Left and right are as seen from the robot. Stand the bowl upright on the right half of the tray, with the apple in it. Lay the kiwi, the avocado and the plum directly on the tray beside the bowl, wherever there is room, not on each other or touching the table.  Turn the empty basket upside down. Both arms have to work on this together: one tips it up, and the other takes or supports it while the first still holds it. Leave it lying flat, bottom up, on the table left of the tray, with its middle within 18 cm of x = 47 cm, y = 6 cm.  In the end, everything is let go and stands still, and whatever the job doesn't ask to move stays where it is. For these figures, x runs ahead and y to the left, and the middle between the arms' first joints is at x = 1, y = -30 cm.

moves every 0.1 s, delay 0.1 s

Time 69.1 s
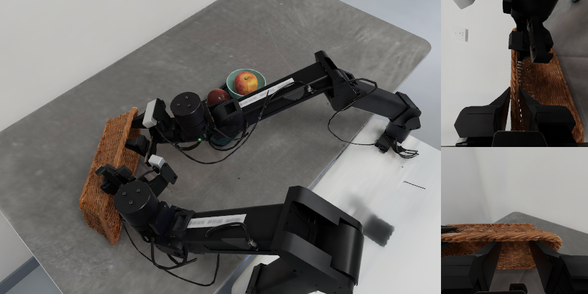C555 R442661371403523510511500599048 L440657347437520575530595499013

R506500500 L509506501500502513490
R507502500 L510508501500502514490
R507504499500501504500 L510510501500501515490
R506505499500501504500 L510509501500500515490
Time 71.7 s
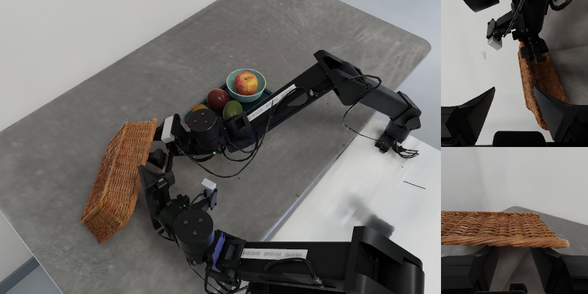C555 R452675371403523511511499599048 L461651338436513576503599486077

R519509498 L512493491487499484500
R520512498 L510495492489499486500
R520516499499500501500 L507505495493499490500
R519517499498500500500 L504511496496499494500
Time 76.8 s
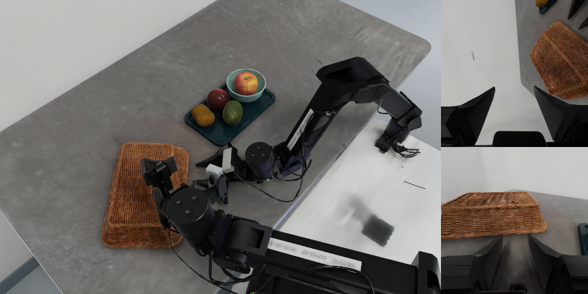C555 R483699368404527511511499599048 L464647336438526574513596476077

L502508499498500496500
L502508499499500497500
L502509499499500497500
L502508500499500497500
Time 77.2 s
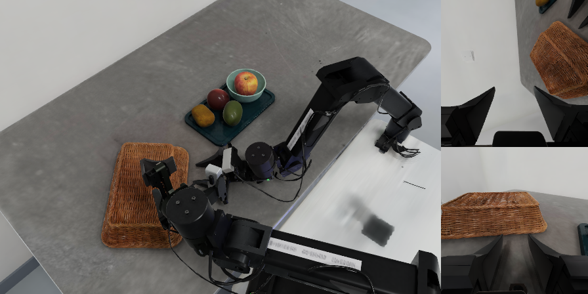C555 R483699368404527511511499599048 L464647336438527574513596476077

L502507500499500497500
L501507499499500497500
L501507499499500497500
L502507499499500497500
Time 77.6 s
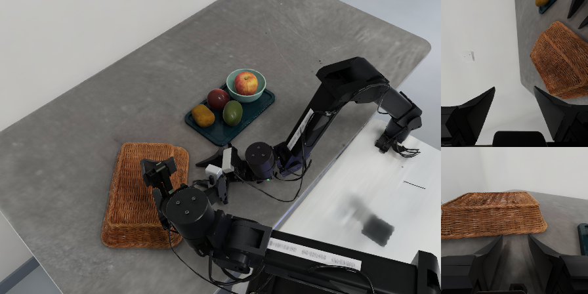C555 R483699368404527511511499599048 L464647336438527574513596476077

L502508500499500497500
L502508500499500496500
L501508499498500496500
L501508499498500496500
L502508499499500497500
L502508499499500497500
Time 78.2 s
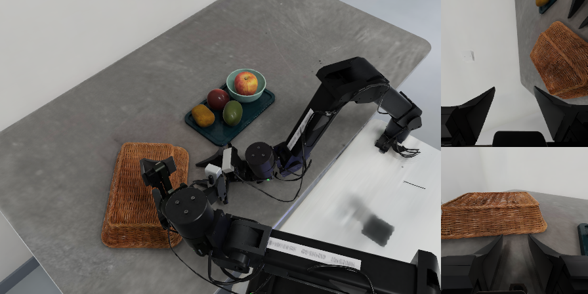C555 R483699368404527511511499599048 L464647336438527574513596476077

L502508499499500497500
L502508499499500497500
L502508500499500497500
R508491499500500499500 L502508500499500497500
R515481498 L502507499499500497500
R515461497499500495500 L501508499498499496500
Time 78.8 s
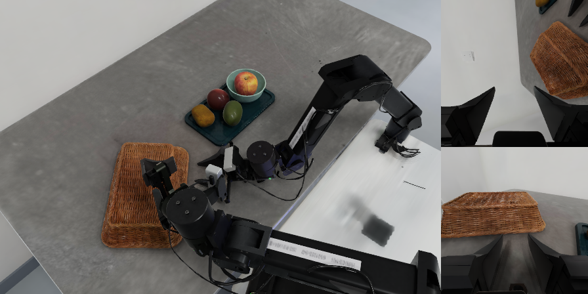C555 R485696368404527511511499599048 L464647336438526574513596476077

R512450497499500490500 L501508499498500496500
R519448507498502488500 L501508499499499496500
R530457516499503486500 L502509499499500497500
R542476529499506488500 L502509499499500497500
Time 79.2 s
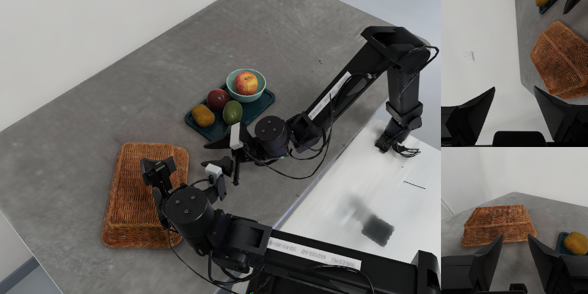C555 R492674370408538512513501599048 L464647336438527574513596476077

R549488538499508490500 L501508499499500497500
R551496543500510493500 L502507499499500497500
R550496543499511496500 L502507499498500497500
R550496544499511497500 L502508499498500497500
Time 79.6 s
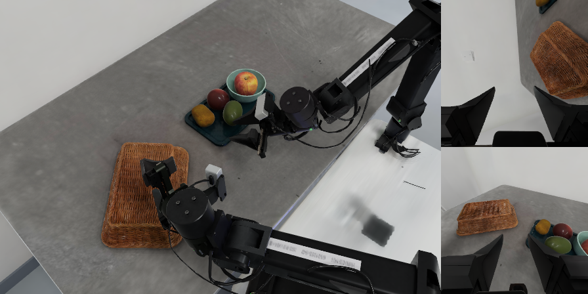C555 R512669385414546521524500597048 L464647336438527574513596476077

R550496544499511497500 L502508499498500497500
R550495544499511498500 L502509499499500496500
R550496544499511497500 L502509499499500496500
R550496544499510497500 L502508499499500496500
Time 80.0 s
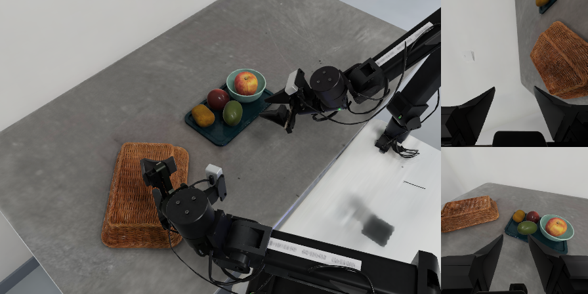C555 R531667402419549532538502593048 L464647336438527574513596476077

R551497543499510497500 L502508499499500496500
R551497541499510496500 L502509499498500496500
R551497541499509496500 L502509499498500496500
R552498541499509496500 L502509499499500497500
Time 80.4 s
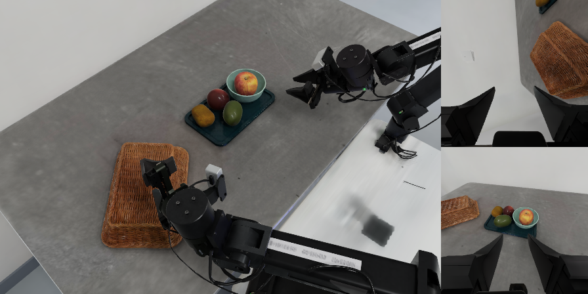C555 R551665420426551543552502586048 L464647336438527574513596476077

R552498540499508495500 L501508500499500497500
R551498539499507495500 L501508500499500497500
R550498538499506496500 L501507499499500497500
R547497535499505496500 L502507499499500497500
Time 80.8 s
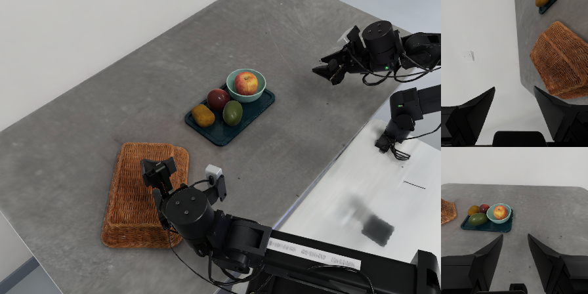C555 R572663438436555554565502576048 L464647336438527574513596476077

R544496532499504496500 L502507499499500497500
R533494524500501498500 L502507500499500497500
R523494517501499499500 L502508500498500497500
R509495507501497500500 L502508499498500497500
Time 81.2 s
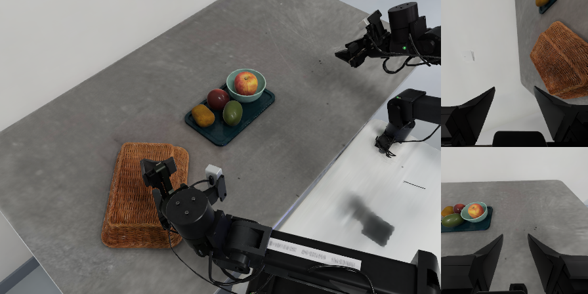C555 R588663450444558559572500569048 L464647336438527574513596476077

R500496500502496500500 L501508499498499497500
R497497497502496500500 L501508499499499496500
R498497498 L501507498499499497500
R498497498 L501508498499499497500
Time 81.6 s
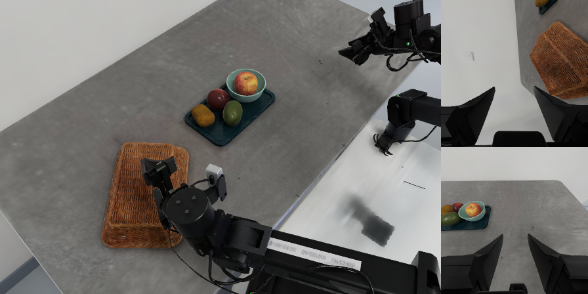C555 R588663450443558558571499570048 L464647336438527574513596476077

R498497499 L501508498499499497500
R498496499 L501508499498500496500
R498496499 L501507499498500496500
R498496499 L501508499499500497500
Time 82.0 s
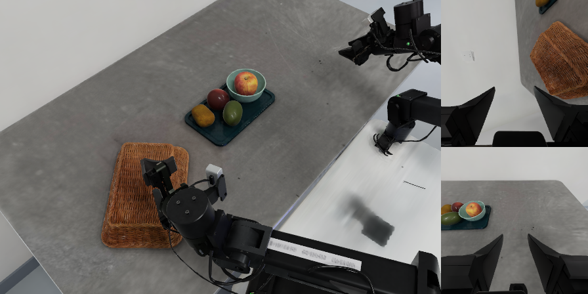C555 R588663450443558558571499570048 L464646336438527574513596476077

R498497499 L502509499499500497500
R498497499 L502509499499500497500
R498497499 L502507499499500497500
R499497499 L502508499498500497500
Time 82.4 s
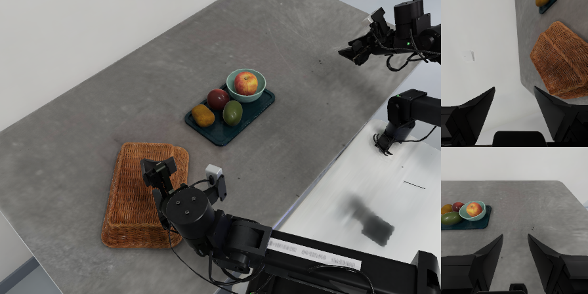C555 R588663450443558557570499571048 L464647336438527574513596476077

R499497499 L502508499498500497500
R499497499 L502508499499500497500
R499497499 L501507499499500497500
R499497499 L501508499499500496500
R499497499 L502508500499500496500
R499497500 L502507500499500497500
R499497500 L502507499499500497500
R499497499 L501507499499499497500
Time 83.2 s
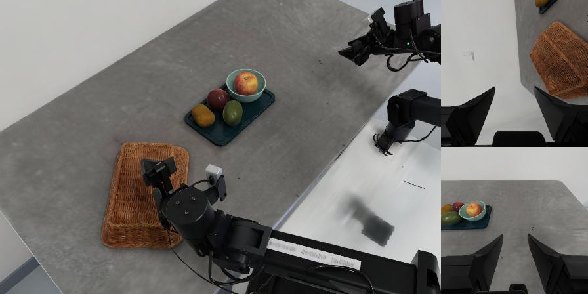C555 R588663450443558558571499571048 L464647336438527574513596476077

R498497499 L501508499498500497500
R498497499 L501508499498500497500
R499497500 L501508499499500497500
R500497500 L502508499499500496500
R499497500 L502508499499500496500
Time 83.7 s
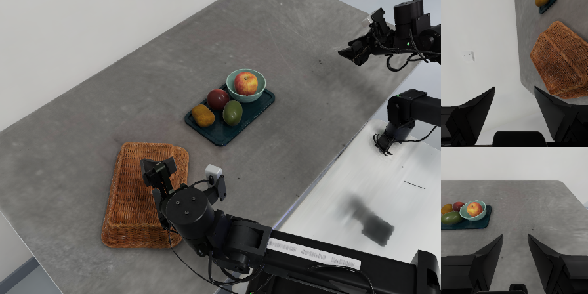C555 R588663450443558557570499571048 L464647336438527574513596476077

R499497500 L502508499499500496500
R499497500 L502508499499500496500
R499497500 L502508499499500496500
R499497499 L502508500499500496500
R499497499 L502508500499500497500
R499497500 L502506500
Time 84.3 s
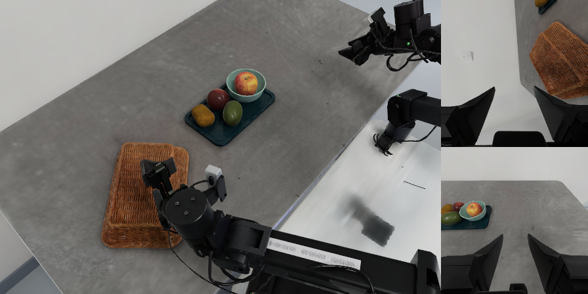C555 R588662450442558557570499571048 L464647336439527574514596476077

R499498499 L501505499
R499498499 L501504499
R499498500 L501505499
R499498500 L501505500
